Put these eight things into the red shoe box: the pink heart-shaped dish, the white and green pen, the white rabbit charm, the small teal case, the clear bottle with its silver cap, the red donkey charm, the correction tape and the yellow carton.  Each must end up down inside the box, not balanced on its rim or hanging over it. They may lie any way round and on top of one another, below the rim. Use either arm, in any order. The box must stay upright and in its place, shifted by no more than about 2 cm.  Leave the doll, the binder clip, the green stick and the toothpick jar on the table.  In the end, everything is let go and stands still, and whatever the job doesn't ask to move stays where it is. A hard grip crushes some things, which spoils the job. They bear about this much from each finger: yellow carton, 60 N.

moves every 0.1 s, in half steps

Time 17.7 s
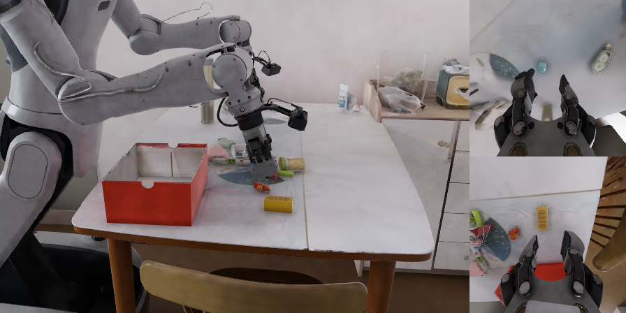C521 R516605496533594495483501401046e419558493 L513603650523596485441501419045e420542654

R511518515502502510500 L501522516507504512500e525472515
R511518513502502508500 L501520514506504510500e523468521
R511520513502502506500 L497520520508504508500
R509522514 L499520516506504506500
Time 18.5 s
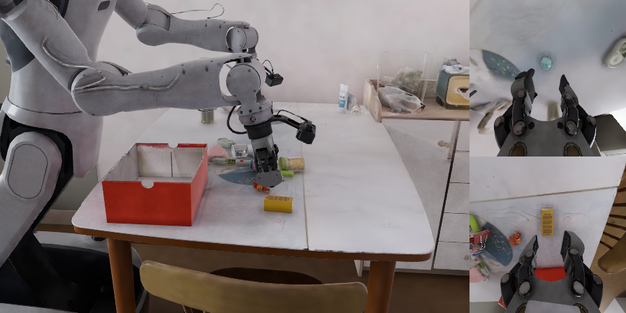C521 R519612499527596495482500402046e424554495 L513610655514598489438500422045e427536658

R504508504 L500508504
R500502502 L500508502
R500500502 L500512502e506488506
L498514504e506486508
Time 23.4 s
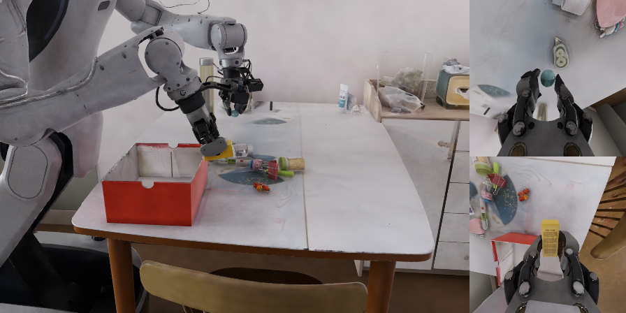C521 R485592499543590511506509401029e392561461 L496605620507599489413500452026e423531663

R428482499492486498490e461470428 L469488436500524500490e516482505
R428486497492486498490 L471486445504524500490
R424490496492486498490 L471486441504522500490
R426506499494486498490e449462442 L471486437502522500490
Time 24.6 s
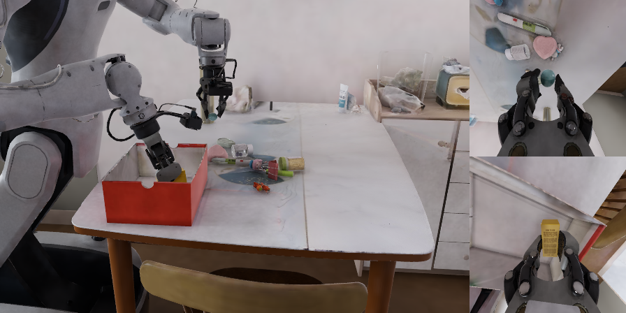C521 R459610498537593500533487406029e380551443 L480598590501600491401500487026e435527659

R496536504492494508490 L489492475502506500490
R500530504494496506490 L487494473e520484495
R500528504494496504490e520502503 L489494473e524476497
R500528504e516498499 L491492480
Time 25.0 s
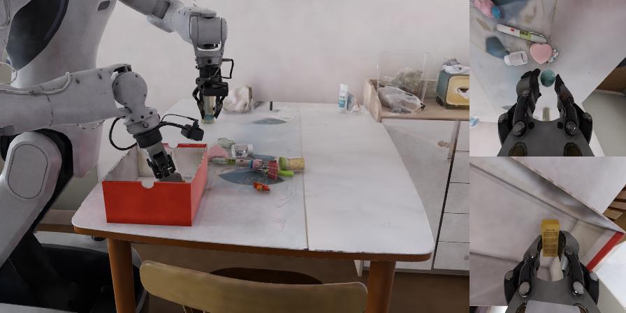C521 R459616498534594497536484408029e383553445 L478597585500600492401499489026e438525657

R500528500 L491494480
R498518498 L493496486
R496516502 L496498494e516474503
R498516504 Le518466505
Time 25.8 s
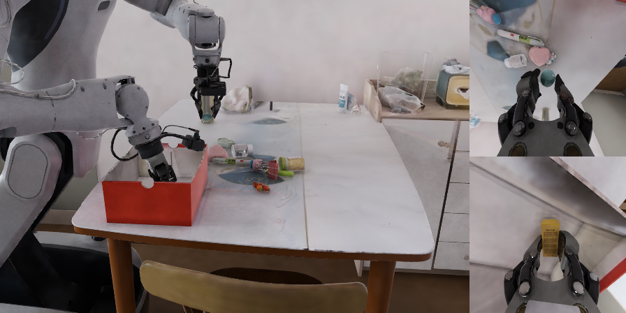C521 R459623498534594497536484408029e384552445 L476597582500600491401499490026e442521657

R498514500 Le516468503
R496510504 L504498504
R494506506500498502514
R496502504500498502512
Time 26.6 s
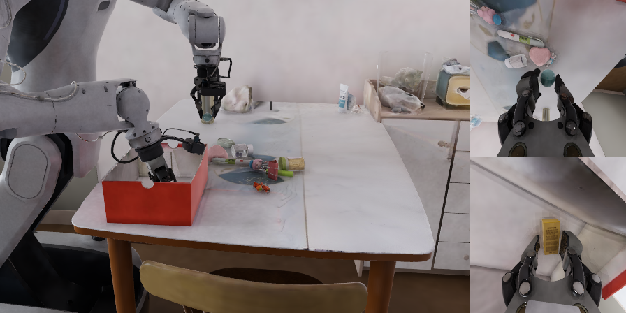C521 R459624498533594496536484408040e385553445 L476597582500600492401500490026e443517657

hold
hold
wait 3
R500470500
R500440500
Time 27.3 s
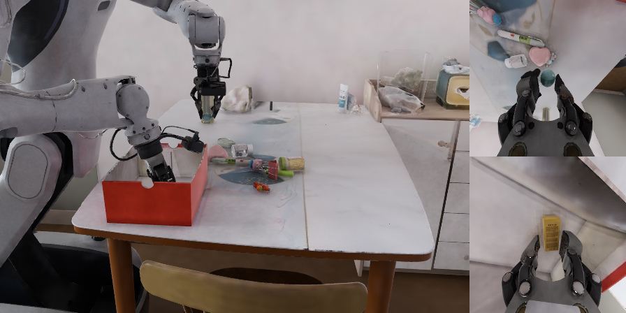C521 R458621498532595496536484408040e385552444 L476597582500600492401500490026e444517657

R508448500
R508450498504498498500 L495498486e512486495
R502438498 L491496472498502498490e521486487
R508422496504498498500e523470469 L490492463
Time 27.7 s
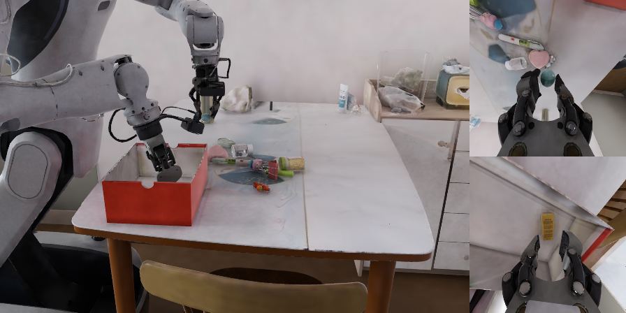C521 R459609499531595499537487408040e387550441 L476596579501600491401500490026e446516656

R506446500e523470471 L493494476
R510446490502500498500 L491496472
R508436492 L488494463500502498490
R518422493504500498500 L486492455498506498490e525490473
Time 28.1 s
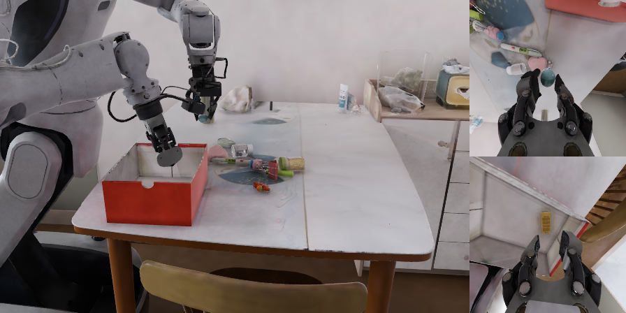C521 R459598498530595502537490408040e391545437 L474595572502600491400501491026e449517652

R512448497e527464473 L491494470e523480481
R527454485502498496500 L492494466500504496490
R533448480504498500500 L486492449500504494490
R533456482 L484494457498506496490
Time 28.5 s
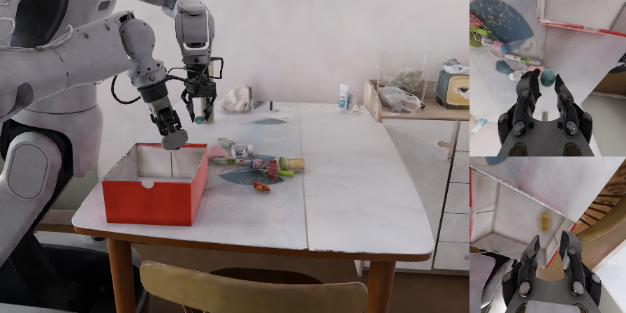C521 R464588497530595506538493408040e397539433 L472594565504599490400503493026e453515646

R545476474500500498500e525464481 L484494453498506498490
R553488470502498500500e527466485 L485494443498504496490e530490455
R568494457502500498508 L481494431496506494490e535488444
R564506461504502500508 L483496435498508494490
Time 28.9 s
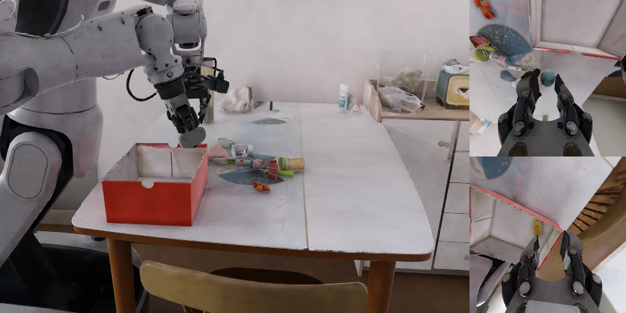C521 R474586491529595508540496408045e401534431 L468593553507599488400506495026e458515637

R562514465504502502509 L481500433498508496490
R562516469504500500505e526484499 L481502433498506494490
R551514476504502500505e524480495 L481512435498506494490e519500435
R537512474 L477520435498506496490e517498433
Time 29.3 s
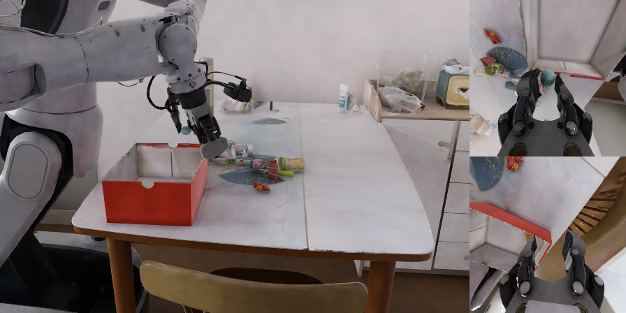C521 R485589485529595511539499408053e405532431 L465594539510599486400510499026e461516626

R529510483 L485534445500506496490
R525510489502498500500 L486546453500506496490
R523510489e512488499 L487560469500506496490
R525510487e514486497 L487566479498506496490
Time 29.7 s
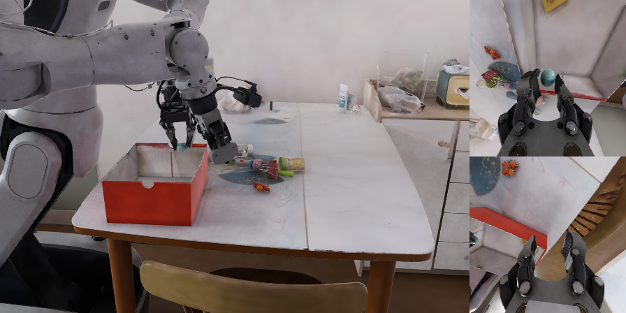C521 R490591483528595512540500408054e408531432 L463604531513598485401514503026e462520616

R525510483500500500506 L490562490498504496490
R525510485502500500506 L492554496500504498490
R523510489500502500505 L494540498
R523510489 L494532498500504498490
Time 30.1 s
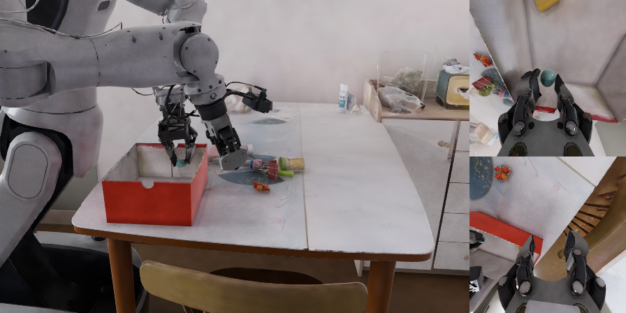C521 R495593480528595512539500408060e410531433 L463614530515598484401516504026e460524614

R514506495 L494530498
R506502498e508486494 L494530500
Re506482492 L496530500
R500500494 L496528498
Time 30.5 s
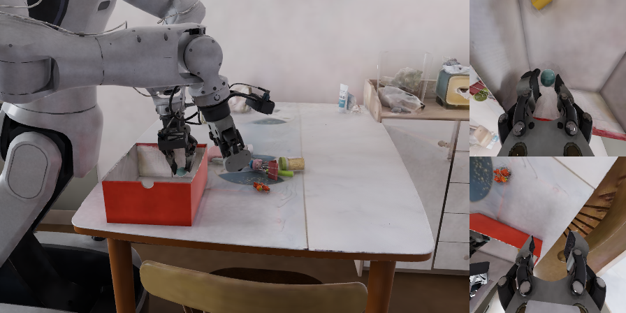C521 R496594480528595513539501408061e412529433 L463619530516597484402517505026e459526613

R500500494 L494518500
L496514498
L496516498
L496516500
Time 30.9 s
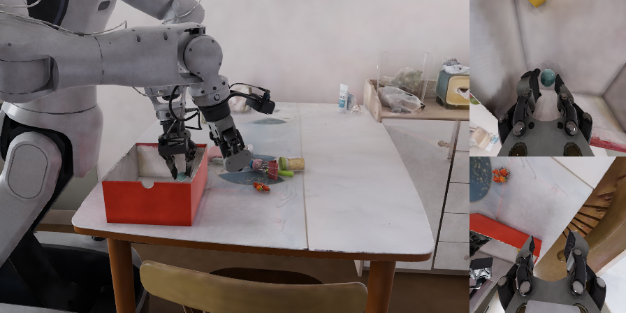C521 R496594480528595512539500408061e412529432 L463622530516597484402517505026e458528612

L494514500
Re504486494 L496512498
Re504484494 L496514498
R502498496 L496514498
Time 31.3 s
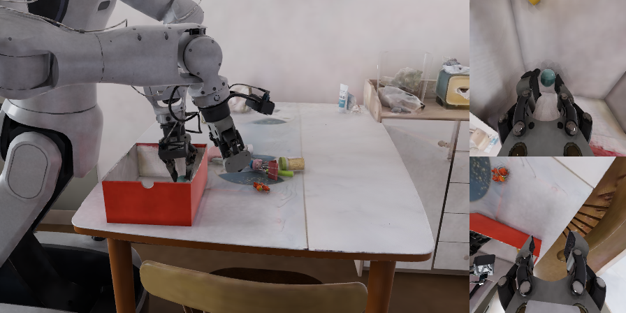C521 R496594480528595512539500408061e412527432 L463625530516597484402517505026e458529611

L494510498500502500514
L494504498498502500512
L496502498498502500510
L496500500
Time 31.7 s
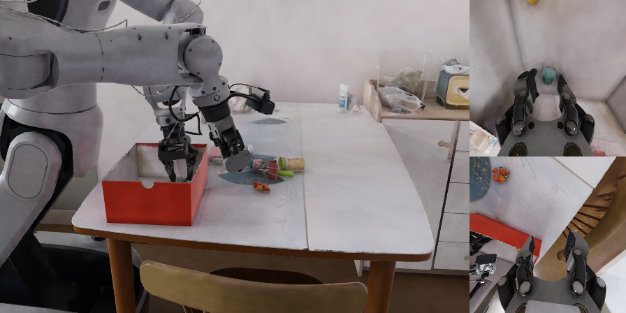C521 R496594480528595512539500408061e412527432 L463626530516597483402517506036e457529611

L496500500
L496500500
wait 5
L500470500
L500440500502498500500
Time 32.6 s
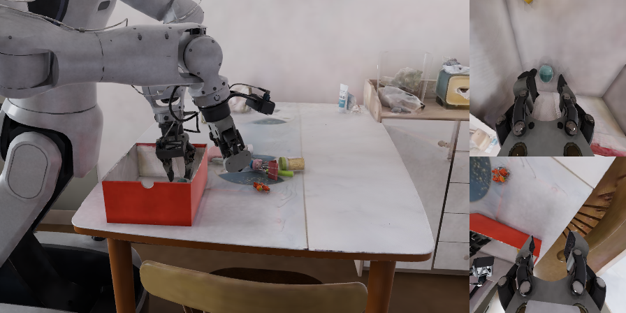C521 R496594480528595512539500408061e412527432 L461622530515598484402516506036e458528612

L506450494
L506450496498494500500
L504438502500490502500
L506422496498490502500
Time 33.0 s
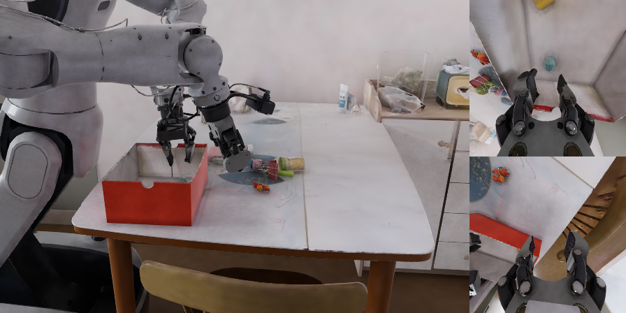C521 R496594480528595512539500408061e412527432 L462611531515598485401515501036e460524614

L506448496498494500500
Re504488496 L508450506500490502500
Re504488496 L507438516502484504500
L513426515500484502500
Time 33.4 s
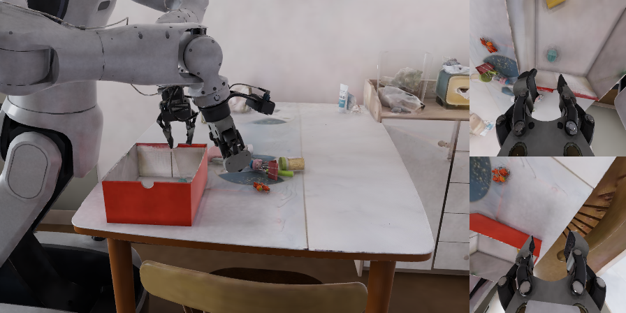C521 R496594480528595512539500408061e412526431 L462599533514598488401513493036e462519618

L515436527500486502500
L518446541500484504500
L521464555500484504500e506454548
L525476559500484502500e504452552
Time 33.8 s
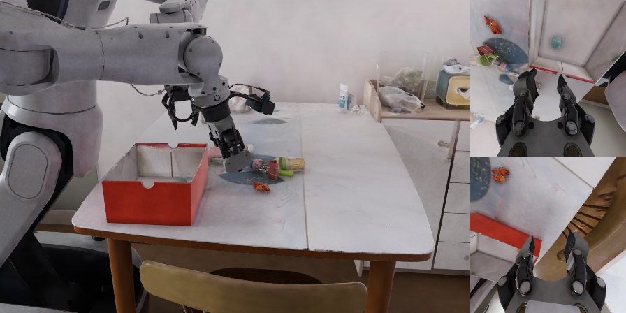C521 R496594480528595512539500408061e413526432 L465590542512599489402510482036e462513626

R507506520 L527490567504484502500
R514512541500500502500 L523498565502484502505
R517516561 L521504565502486504507
R521516565500498504500 L521508565502486504506
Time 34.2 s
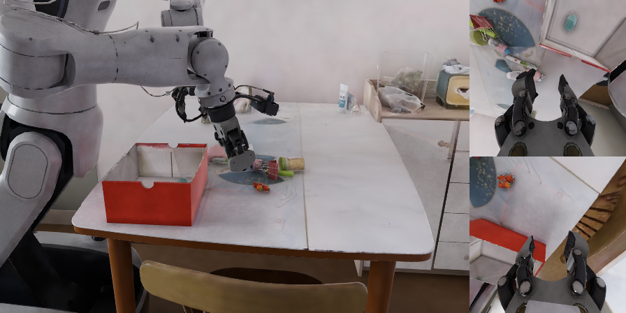C521 R499596487527596512539500408061e418528436 L470590556511599492404508472042e460509637

R521518565498498506500 L521512565502484504506e484478547
R523518567 L517514565502484504500e482478543
R521520567500498504500 L523514565502484502506
R519520565498498506500e548502550 L521516563502484504500
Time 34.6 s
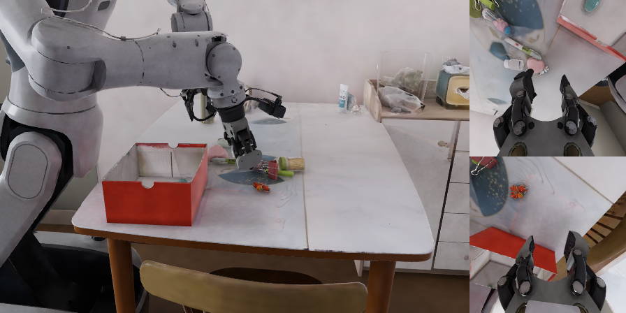C521 R503601499523597510539500408061e427531445 L474593569509599494408506462049e456506647

R521520565e548498552 L519520565502484504505
R523518565498498504500 L519522565502484504500
R521520563498498506500 L519522565502484506506
R521520563 L519522563502482504500
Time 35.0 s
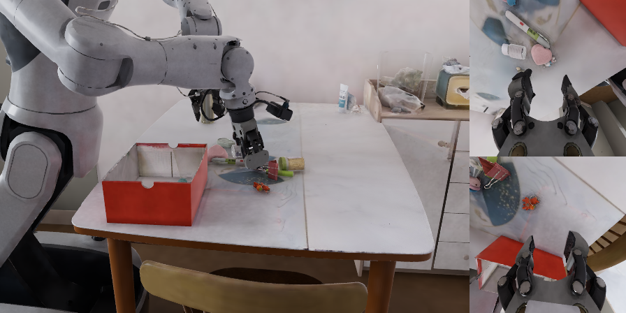C521 R507605511520598509539500408061e435532456 L478597582506600496412503452055e451506654

R516518551500498504500 L519524565502482504506
R510514539 L517526565502484506500
R509510528 L519526565504484504500
R509510528498500502500 L519526563504484504500
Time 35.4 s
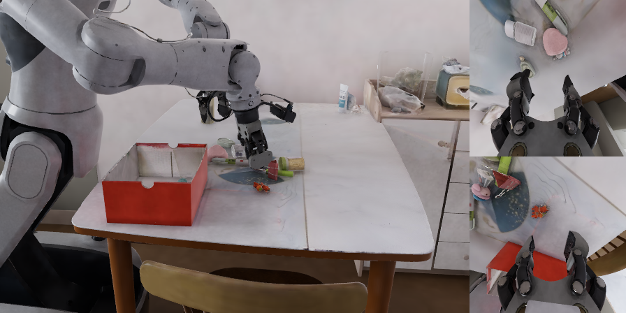C521 R510608518518598509539501408061e439533464 L481602594503600498418502443059e446505659

R509512526 L519526563502484504500
R507510528 L521526563502482504500
R507512524e513492525 L515524555502486504500
R507516524e513492525 L512520543502490502500e483512511
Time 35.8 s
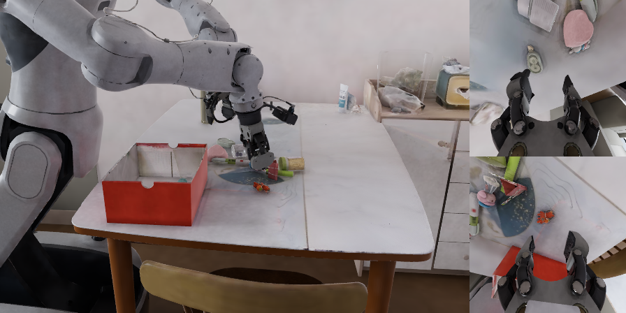C521 R511611523518598508539501408061e441532469 L485607606501600500424500435059e443506662

R507516516 L508516532500492502500e488512509
R505518516 L509512526
R501512512 L511512525
R498506508 L511512525500496500500
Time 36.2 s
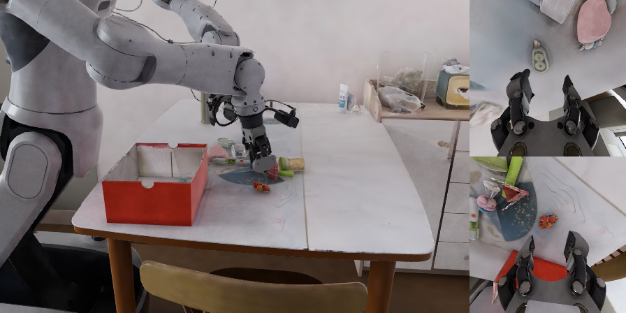C521 R512613525518598508539500408061e442532472 L487610611500600499425499433059e441507663

L505508516
L503508512
L503510512
L505510516
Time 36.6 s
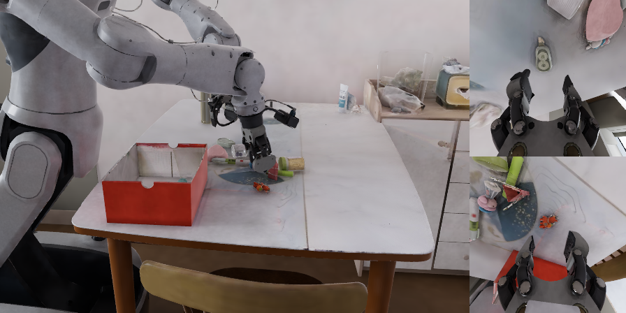C521 R512613525518598508539500408061e442533473 L487611614500600499426499433059e441507664

L504506510
L504506508
L504510508
L504512510
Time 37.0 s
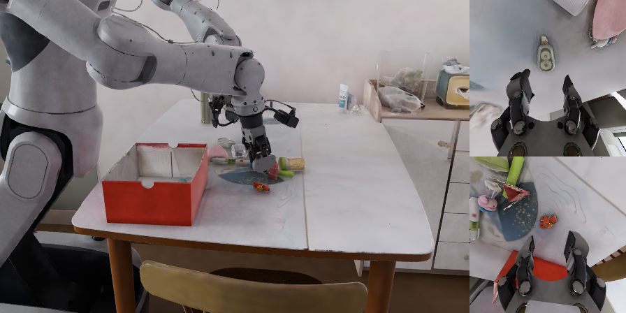C521 R512613525518598508539500408061e442533473 L488613616500600499426499433059e441508664

L504510510
L502506506
hold
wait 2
R500518502500506502500 L500526500
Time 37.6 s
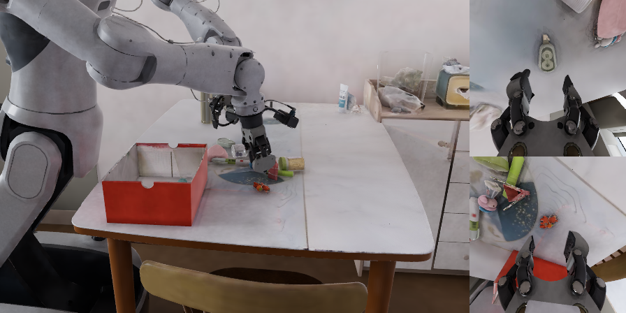C521 R512614525518598508539500408061e442533473 L488615617500600499426500432059e441508663

R502534504500512502500 L500550500
R500546508500510502500 L494562500
R502548508500506500500 L496560500
R504544506 L496546500
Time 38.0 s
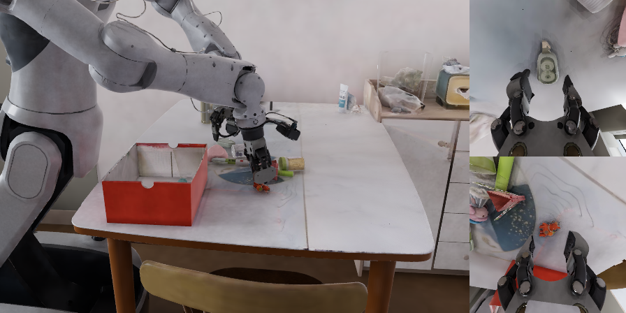C521 R513622526518598507534500406061e441535479 L488626617500600499426500432059e443513660

R502540504 L496534500
R502528504 L500516500
R502520504 L500506500
R502510502500500500460 L502500500500500500460
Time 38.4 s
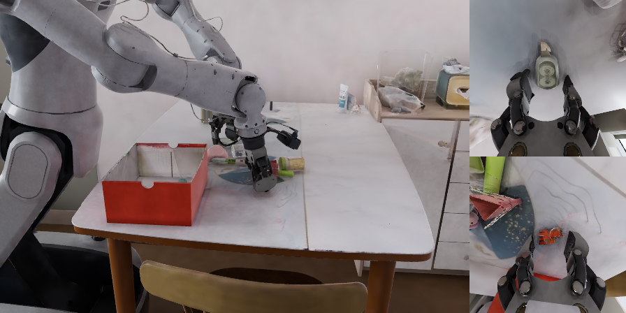C521 R514628527518598506533500406054e441537483 L488629617500600500426499432053e443515659

R500504500500500500460 L500500498500500500460
R500500500500500500460 L500500498500500500460
R500500500500500500460 L500500498500500500460
R500500500500500500460 L500500498500500500460
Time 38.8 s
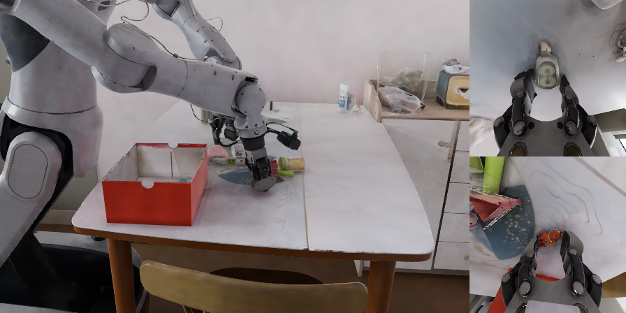C521 R514628527518598506533500406043e441537484 L488629617500600500426499432046e443515659

R500500500500502500460
R500488500 L500488500
R500478500 L500478500
R504456498 L504458500
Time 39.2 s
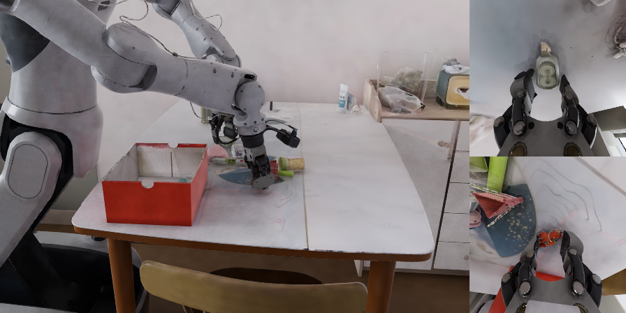C521 R513625527517598506533500406043e441536482 L487626617499600500426499433046e443513660

R504442498 L506442498
R506432498 L508432498e481480523
R506430498 L506430496e479482523
R506456498 L504460496
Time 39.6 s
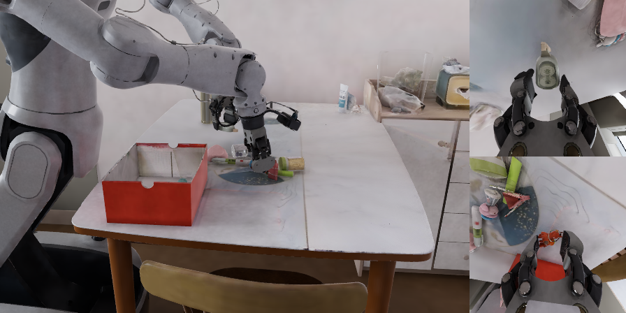C521 R513614527518598506533500406043e443533476 L487614617499600500426499433046e440510664

R506482498 L504486496
hold
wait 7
R490476498500496502490
R480452493500494502490
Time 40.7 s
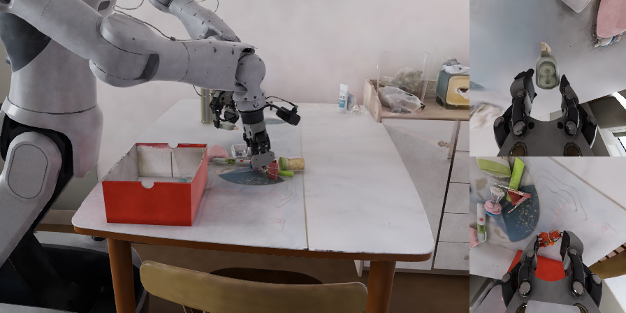C521 R512610526517598506534500406043e443531473 L488613617500600500426499432046e439509664

R471446487500486500490
R457454482500480502490
R447464477500476506490
R445470475498476506490
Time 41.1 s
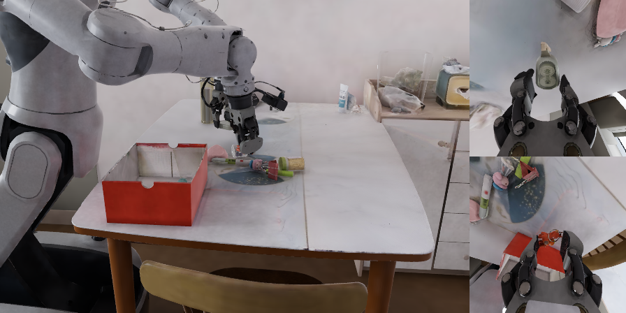C521 R503600523513599509547502412043e441528463 L488613617500600500426499432046e439509664

R443476473498476504490
R439478475500474506490e489466445
R437482473498474506490e488460447 L496490496
R443482467496474504490 L492480492500504500490
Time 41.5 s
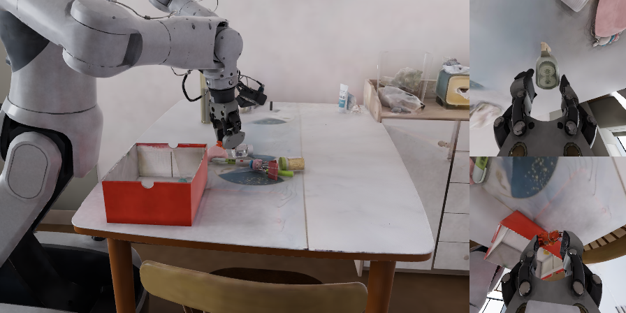C521 R490596519507599510563504422043e438523452 L487612616499600500426499433046e439509665

R439488473498474506490 L487476481500512500490
R437492473498474506490 L483476475498518498490
R435496473500474506490e482468459 L476478467498522498490
R435498473500476506490e482464461 L472480467498526500490
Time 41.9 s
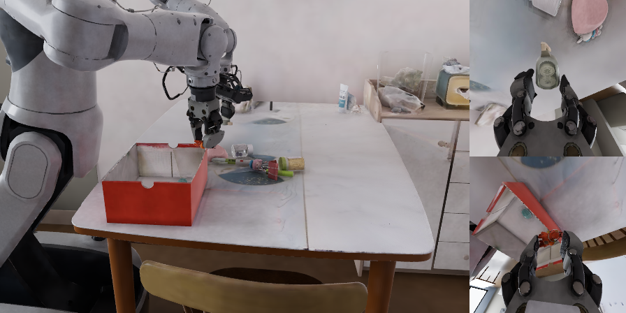C521 R477594514500599510576507435043e433519444 L483607611500600499418500443046e439507665

R437500469496476504490 L466482458498532500490
R435504473498474504490 L464480454498532498490
R435510475498474506490 L462482454498532500490
R435514473498474508490e481478475 L464486456498530500490
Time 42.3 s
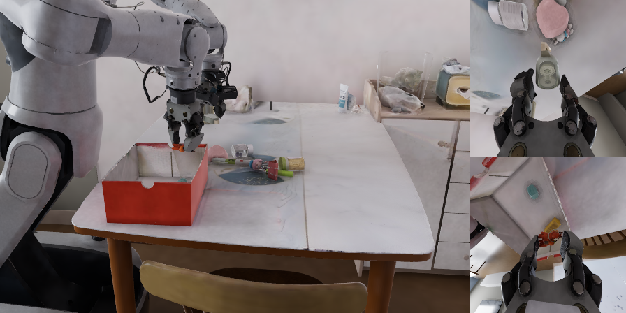C521 R464595509495599509586509450043e429516438 L476603602501600497407500462046e439506665

R435522475500474508490e483478477 L470490463498526500490
R439524473498476506490 L474490467498522500490
R443530475498476506490 L479492475500518500490
R443536479500474506490 L481494477500516500490
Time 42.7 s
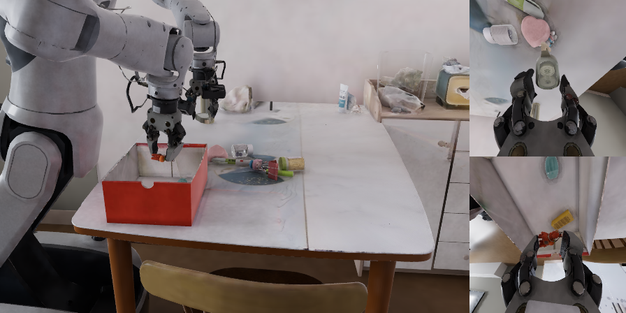C521 R453600505490599506594512467043e426514435 L472601596500600496403499476046e441506664

R445546481500474508490 L481496479500516500490
R449552484498476508490e498504500 L481496479498516500490
R461550488498480506490e506504506 L483496479498514500490
R472544489498482506490 L483496479500514500490
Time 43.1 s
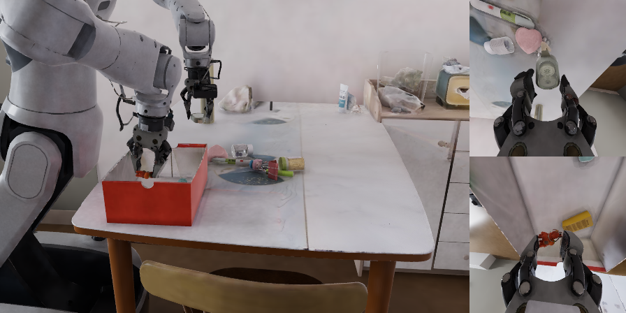C521 R444609502485599503597516483043e425515434 L468600591500600495401500486046e442507663

R482536493500486504490 L483496479500514500490
R484534495500490504490 L483496479498512500490
R486530497500494502490 L483496481500508500490
R490530498500494502490 L483496481
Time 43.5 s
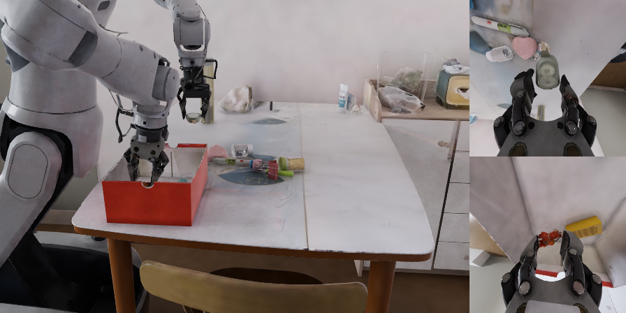C521 R442615501483599503598517489043e425517435 L465598588500600495400500492046e444507661

R490530498 L489498487
R492530498 L494500496
R492520500
R494516500
